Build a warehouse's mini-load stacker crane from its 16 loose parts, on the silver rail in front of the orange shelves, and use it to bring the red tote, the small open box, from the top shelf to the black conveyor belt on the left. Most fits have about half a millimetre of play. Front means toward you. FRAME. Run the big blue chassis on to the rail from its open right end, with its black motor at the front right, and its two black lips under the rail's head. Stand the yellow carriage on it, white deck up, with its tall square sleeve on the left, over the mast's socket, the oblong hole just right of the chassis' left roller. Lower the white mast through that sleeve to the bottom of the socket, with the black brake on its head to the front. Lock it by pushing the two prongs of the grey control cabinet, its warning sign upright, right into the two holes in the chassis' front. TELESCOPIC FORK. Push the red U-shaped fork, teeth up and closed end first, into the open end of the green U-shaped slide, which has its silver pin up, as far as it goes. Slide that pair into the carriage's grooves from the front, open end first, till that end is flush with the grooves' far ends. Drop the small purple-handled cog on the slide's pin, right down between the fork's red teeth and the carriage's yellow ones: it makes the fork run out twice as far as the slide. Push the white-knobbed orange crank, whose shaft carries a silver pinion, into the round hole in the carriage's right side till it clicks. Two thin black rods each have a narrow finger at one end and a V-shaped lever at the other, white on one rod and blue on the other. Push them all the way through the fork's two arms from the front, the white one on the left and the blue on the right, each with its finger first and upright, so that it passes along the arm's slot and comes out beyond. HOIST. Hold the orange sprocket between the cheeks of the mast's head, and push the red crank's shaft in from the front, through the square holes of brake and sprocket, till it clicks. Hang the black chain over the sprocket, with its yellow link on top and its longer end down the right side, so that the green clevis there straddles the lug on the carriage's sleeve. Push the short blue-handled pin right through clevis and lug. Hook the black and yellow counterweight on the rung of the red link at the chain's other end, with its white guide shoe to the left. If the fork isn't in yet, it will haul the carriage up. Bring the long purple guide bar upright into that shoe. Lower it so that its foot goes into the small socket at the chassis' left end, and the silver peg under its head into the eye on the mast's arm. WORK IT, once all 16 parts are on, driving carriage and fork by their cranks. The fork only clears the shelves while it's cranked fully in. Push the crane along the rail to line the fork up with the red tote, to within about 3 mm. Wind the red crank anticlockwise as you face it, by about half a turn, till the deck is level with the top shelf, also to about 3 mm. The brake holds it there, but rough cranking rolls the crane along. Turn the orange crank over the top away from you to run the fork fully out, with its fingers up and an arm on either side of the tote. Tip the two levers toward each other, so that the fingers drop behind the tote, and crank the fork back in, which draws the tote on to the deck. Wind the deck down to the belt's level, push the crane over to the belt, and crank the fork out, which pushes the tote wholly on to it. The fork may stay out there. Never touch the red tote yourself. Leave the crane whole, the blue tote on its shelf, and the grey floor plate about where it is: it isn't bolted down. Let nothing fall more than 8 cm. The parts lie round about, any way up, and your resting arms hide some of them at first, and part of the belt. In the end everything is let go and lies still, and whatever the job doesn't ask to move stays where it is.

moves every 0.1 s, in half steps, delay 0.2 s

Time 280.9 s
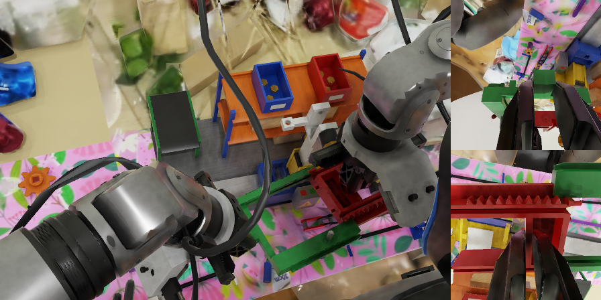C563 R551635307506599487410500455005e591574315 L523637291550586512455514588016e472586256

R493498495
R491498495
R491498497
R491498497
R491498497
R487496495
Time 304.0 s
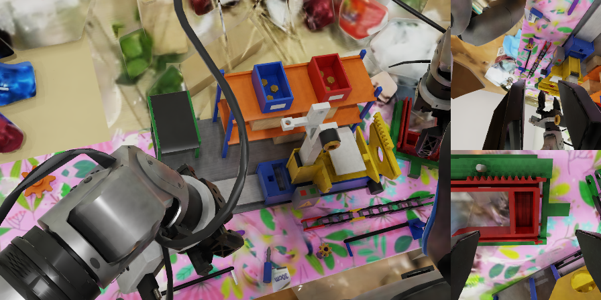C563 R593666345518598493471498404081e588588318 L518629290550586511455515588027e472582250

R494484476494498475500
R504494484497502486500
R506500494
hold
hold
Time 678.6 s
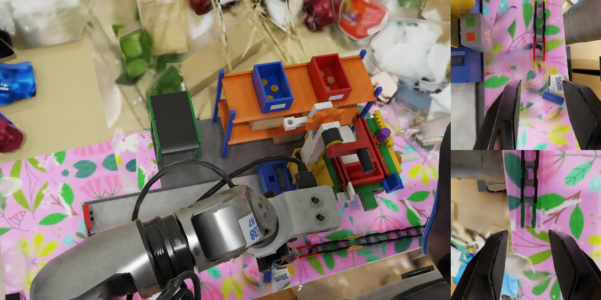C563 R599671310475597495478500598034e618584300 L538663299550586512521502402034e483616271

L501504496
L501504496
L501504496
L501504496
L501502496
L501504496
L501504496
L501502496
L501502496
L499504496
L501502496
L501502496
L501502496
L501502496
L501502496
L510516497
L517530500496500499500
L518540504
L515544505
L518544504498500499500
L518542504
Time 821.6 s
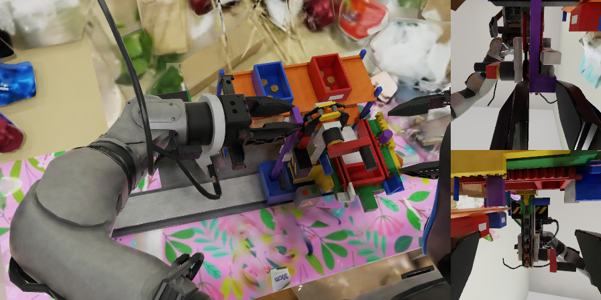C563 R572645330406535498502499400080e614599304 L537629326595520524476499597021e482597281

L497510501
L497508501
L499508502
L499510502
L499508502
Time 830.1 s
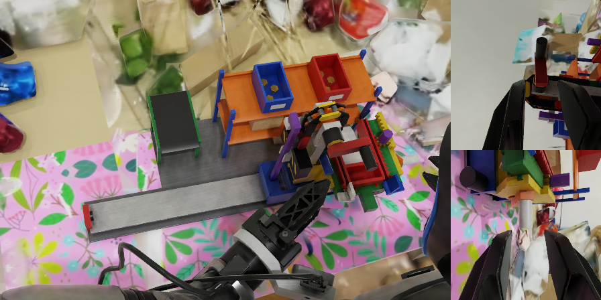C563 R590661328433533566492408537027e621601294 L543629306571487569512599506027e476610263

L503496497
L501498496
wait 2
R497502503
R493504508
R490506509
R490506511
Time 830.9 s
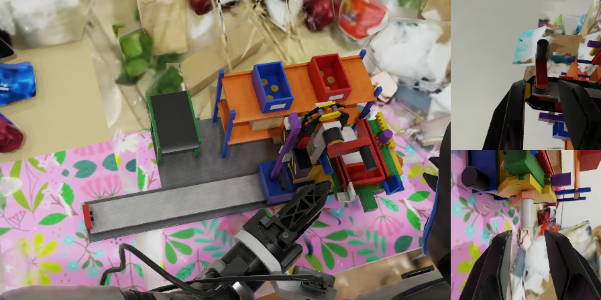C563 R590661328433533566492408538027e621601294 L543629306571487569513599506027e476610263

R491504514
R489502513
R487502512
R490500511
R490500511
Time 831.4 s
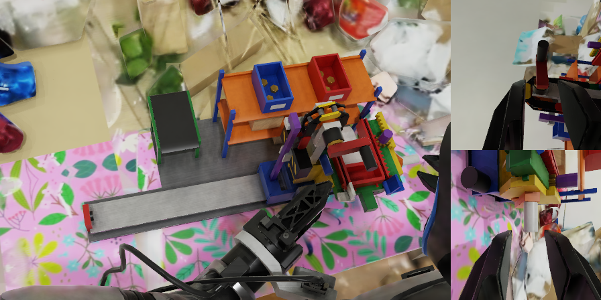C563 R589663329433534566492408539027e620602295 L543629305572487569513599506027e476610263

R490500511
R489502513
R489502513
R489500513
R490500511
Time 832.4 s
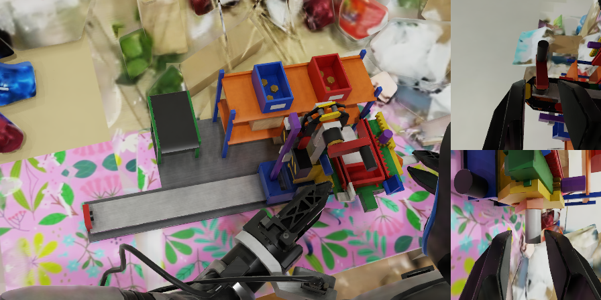C563 R586664331433534566492408539027e619604296 L543629305572487569513599505027e476610263

R495496507
R495496507
R495496507
R495496507
R495496507
R495496507
R496498505
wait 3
R497500501499500502482
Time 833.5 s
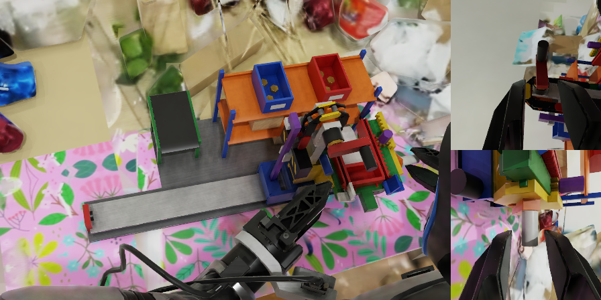C563 R586664332433533566492408538027e619604296 L543629305572487569513599505027e476610263

R498500499499500502482
R500500500499500502490
hold
hold
hold
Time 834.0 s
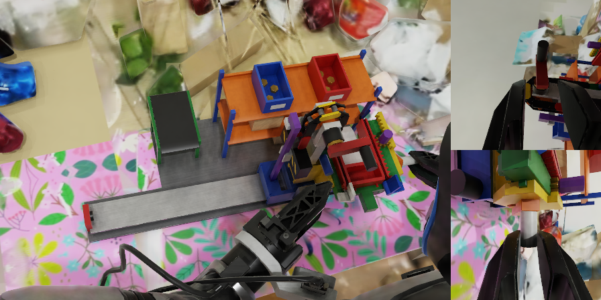C563 R586664332433533566492408538012e619604296 L543629305572487569513599505027e476610263

R498500499500500500506
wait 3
R494500498
R491500497
R487500495
R481498495
R477500494
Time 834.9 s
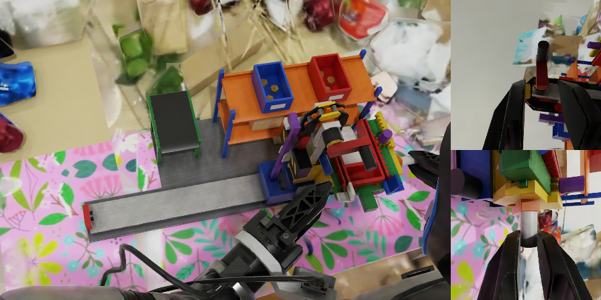C563 R586664333434533567492408537012e619604296 L543629305572487569513599505027e476610263

R475500493
R477500492
R476500491497496503500
R476500491496496505500
R476500491498496506500
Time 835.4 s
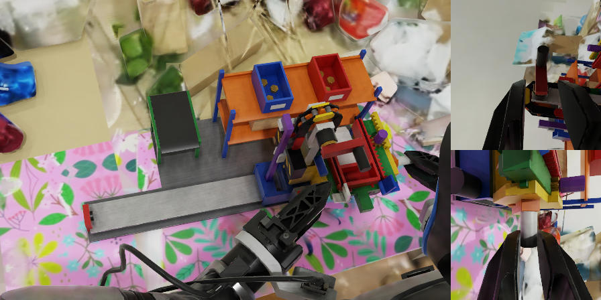C563 R584663332434533567491408537012e619604296 L543629305572487569513599505027e476610263

R477500492
R479500492
R479500492
R477498492
R477498492
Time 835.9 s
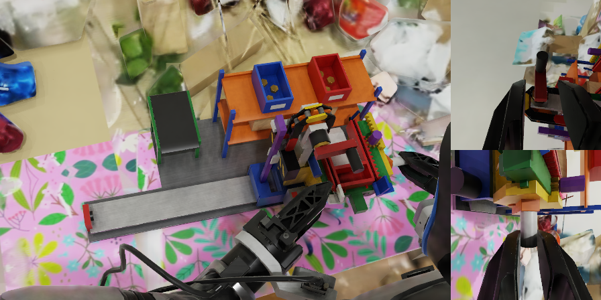C563 R582663332434533567491407537012e618604297 L543629305572487569513599505027e476610263

R479500492
R483500494
R485498495
R485498495
R487498495
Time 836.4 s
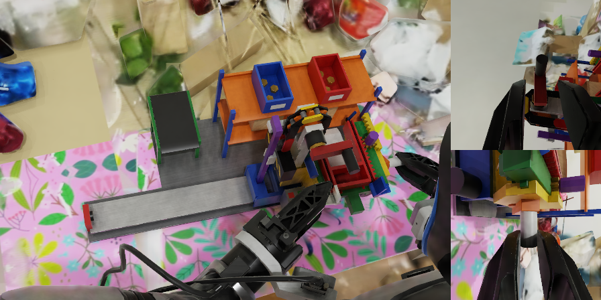C563 R581663332434533567491407537012e618604297 L543629305572487569513599505027e476610263

R491500497
R493498495
R495498496
R493498495
R494498498
R494498498
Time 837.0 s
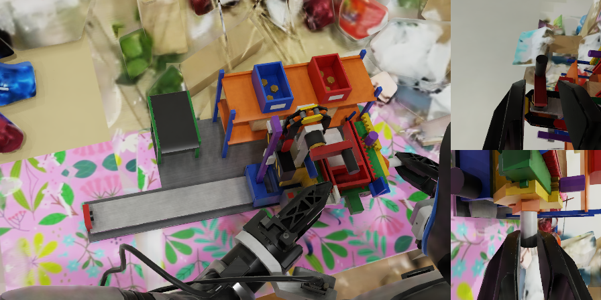C563 R581664332433533567492408538012e618604297 L543629305572487569513599505027e476610263

R493498495
R492498497
R492498497
R492498497
R492498497
R492498497
R494498498
R494500498
R494500498
R496500499
R496498499 L503500503
R494498498 L506500506
R494500498 L509500510
R494500498 L507500511499498502500
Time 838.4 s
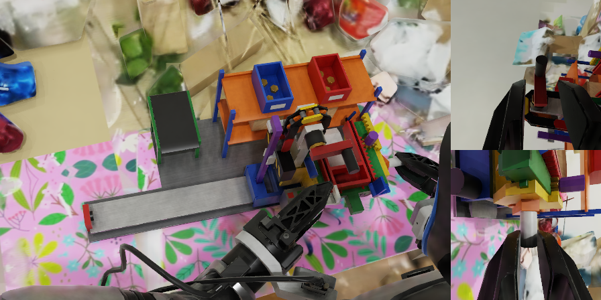C563 R581664332433533567492408538012e618604297 L544629305572486568514599505027e476610264

R494500498 L506502513
R495500496 L506500513
R494498498 L506498513
R494500498 L505500515
R495500496 L506500513499498502500
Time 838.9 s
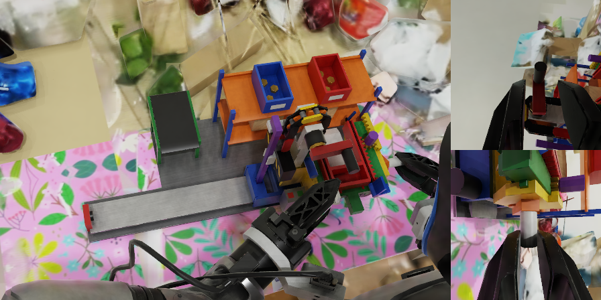C563 R581664332433533567492408538012e618604297 L546629307572487568514599505027e477612265

R495500496 L506500513
R495500496 L502500511
R493500495 L501498509
R493498495 L499500508
R493500495 L500500506
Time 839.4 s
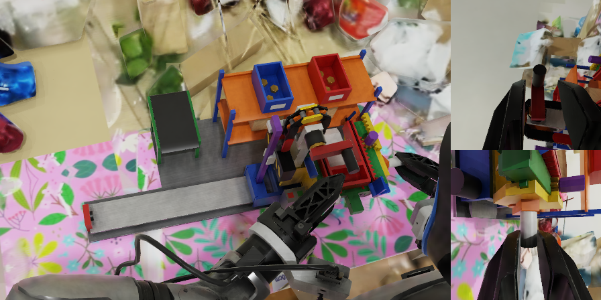C563 R580664332433533567492408538012e618604297 L547629308572488569513599504027e478612266

R495500496 L500498506
L500498506
L500498506
L501498504
L501498504
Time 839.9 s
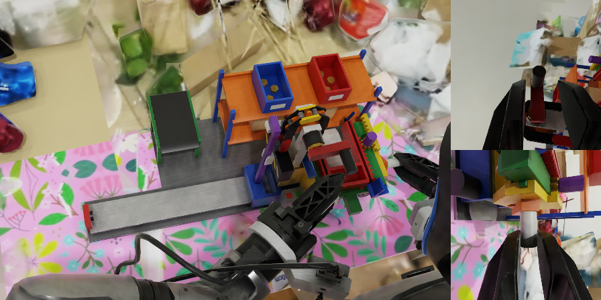C563 R580664331433533567493408538012e618604297 L547629308572488569513599504027e478612266

L499498504
L499498504
L501498504
L501498504
L501498504
L499498504
L499498504
L499498504
L499498504
L499498504
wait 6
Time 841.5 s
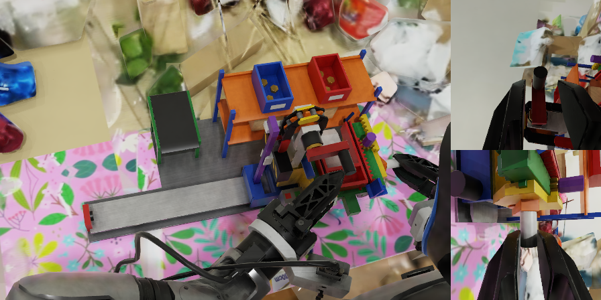C563 R580663331432532566493408538012e618604297 L547629309571488569513599504027e478612267

hold
R503500503 L503500503
L506498506
L507498509
R504500501 L507498509
L504500508
L504500508
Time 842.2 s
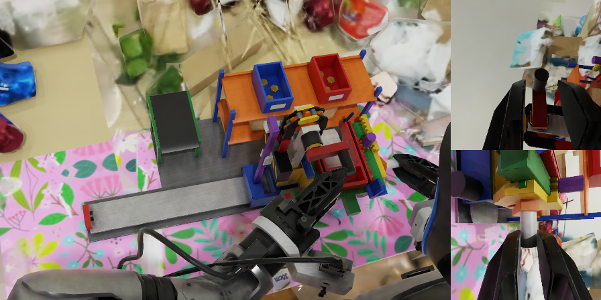C563 R580664331432533566493408538012e618604297 L548629310572488569513599504027e479613267

R504500501 L505500508
R504498501 L508498507
R504498501 L507498509
R504500501 L505498508503500499500
R504500501 L505498508
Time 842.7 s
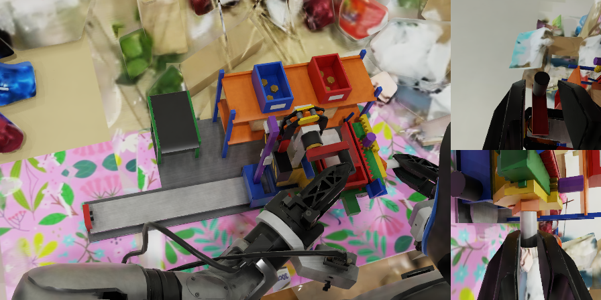C563 R580663331432532566493408538012e618604297 L549628311572488569513599504027e480613269

R504500501 L506498506
R504500501 L506496506
R504500501 L506498506
R504500501 L504498506
R504500501
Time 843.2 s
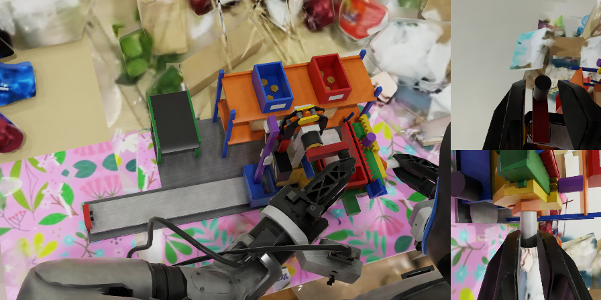C563 R580663331432532566493408538012e618604297 L550628313571487569513599505027e481614270

hold
hold
hold
hold
hold
L500500500500500500482
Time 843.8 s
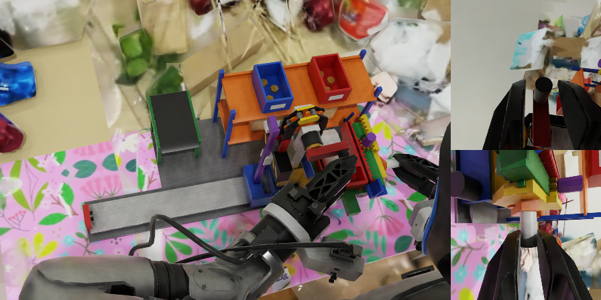C563 R580663331432532566493408538012e618604297 L550628313571487569513599505027e481614270

L500500500500500500482
L500500500500500500491
hold
hold
hold
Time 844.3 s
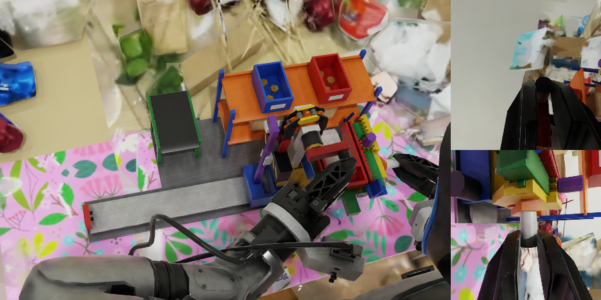C563 R580663331432532566493408538012e618604297 L550628313571487569513599505012e481614270

L500500500500500500505
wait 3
R500498500 L500498500
R500496500 L498496499
R500494500503500499500 L498490499
R500492500504500499500 L497486497
R499488502506500500500 L494482498
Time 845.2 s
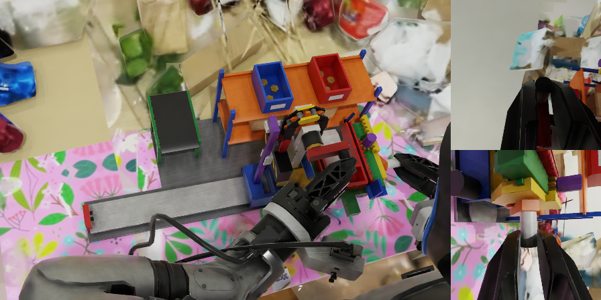C563 R580663331432532566493408538012e618604297 L550628313572487569513599505012e481614270

R501486503506500502500 L492480497
R501486503506500502500 L492480497
R501486503508502503500 L491480497
R501484503508502501500 L489482496
R501484503508502501500 L487482495
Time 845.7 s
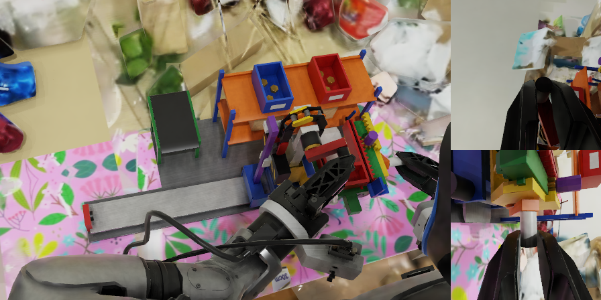C563 R580661331432529567494406535012e619603296 L549625313572488569513599504012e479611269

R499484502508500501500 L485484495
R501486503508500501500 L485486495
R501486503508500503500 L484488496
R501486503506502502500 L482490496
R501486503506502502500 L482492496
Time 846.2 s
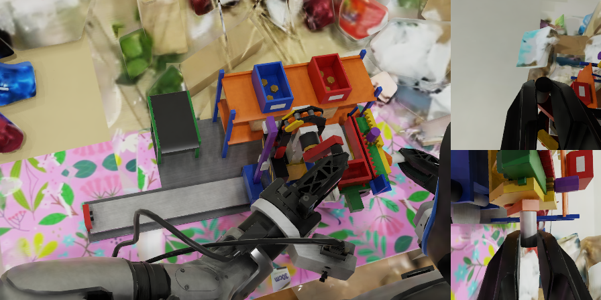C563 R580658331431525568495405530012e619602296 L546623312572488568513599504012e477608267

R501486503506502500500 L481496495
R501486503508502501500 L481498495
R501484503508502501500 L481500495
R501486503508500501500 L482504496
R501484503508500501500 L482506496
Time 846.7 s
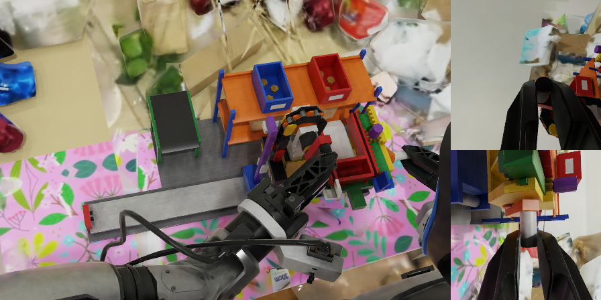C563 R580655331432522570497404526012e620601296 L542622311572487568513599505012e475605265

R501486503508500501500 L482510496
R501484503506502502500 L482512496
R501490503 L486510497
R501490503506502502500 L486512497
R501490503506500500500 L489514496
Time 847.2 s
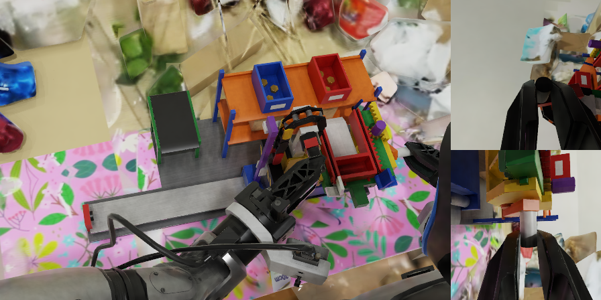C563 R580653331431518570497403523012e620600296 L540622310572486568514599505012e474604263

R501490503506500500500 L489514496
R501490503 L489514496
R501490503506502500500 L488516498
R501488503506502500500 L488518498
R501490503 L491516497
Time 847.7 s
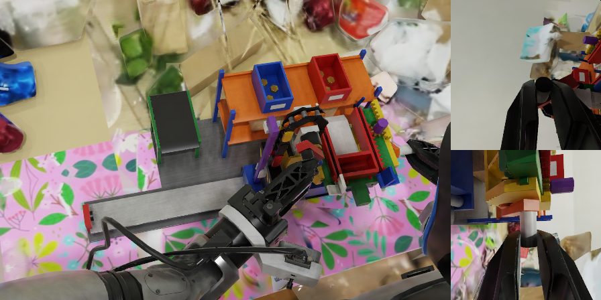C563 R580651331431516571498402520012e621600295 L538623310572485568515599506012e474604262

R502492501 L492516497
R500492500504500501500 L492516497
R499490502 L492518497
R499492502 L494516498
R499492502504500501500 L494516498
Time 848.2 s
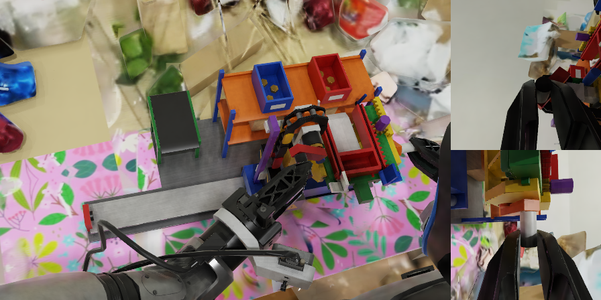C563 R580650331432514571498402518012e621599295 L537625310572486568514599506012e474604262

R499490502506500500500 L494516498
R499490502506500500500 L494516498
R500490500 L494516498
R500492500504500501500 L497514497
R500494500 L497512497
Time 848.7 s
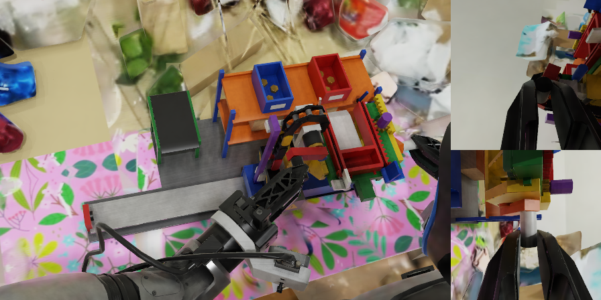C563 R580649331432512572498401516012e621599295 L536627310572486568514599506012e474605262

L497510497
L497508497
L497508497
L497508497
L496508499
L498506499
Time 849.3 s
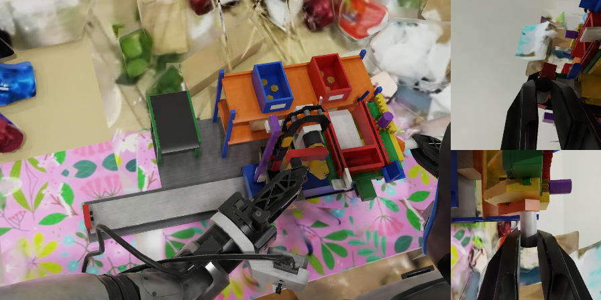C563 R580648331431511572499401514012e621599295 L536628310572486568514599506012e474605262

L498504499
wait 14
R498498499 L500502500
L500504500
L500506500
L502504501
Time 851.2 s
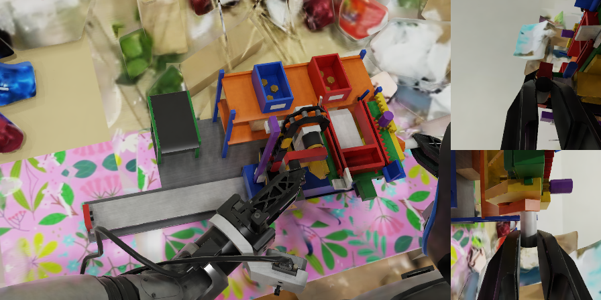C563 R580648331432511572499401514012e621599295 L536629309572487568514599505012e474605262

hold
hold
hold
hold
hold
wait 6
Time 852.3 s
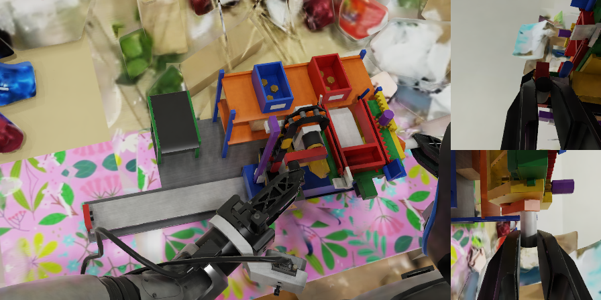C563 R580648331432511572499401514012e621598295 L536629310572487569514599505012e474606262

hold
hold
L500500500500500500515
L500500500500500500515
L500498500500500500509
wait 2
L501496498
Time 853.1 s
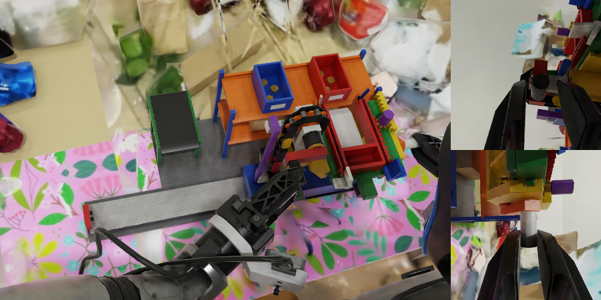C563 R580648331432511572498401514012e621598295 L536630310571488569512599505025e474605262

L501496498
L501496498
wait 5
R499496502 L493500491
R499494504 L485502484
R499496502 L488500485
R501496504 L487502483
R499494508 L484502479
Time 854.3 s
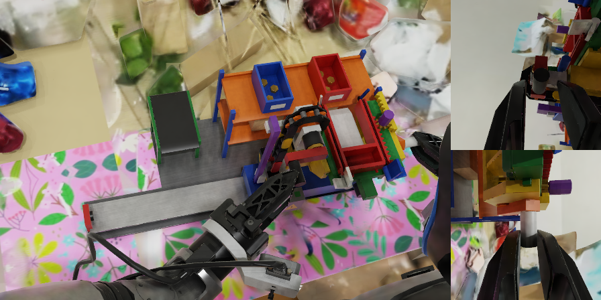C563 R580647332432511572499401514013e621598295 L534630308571488569512599505025e473604260

R498492510 L479504475
R498494506 L487504483
R497494509 L495504492
R496492516 L499504497
R494492521
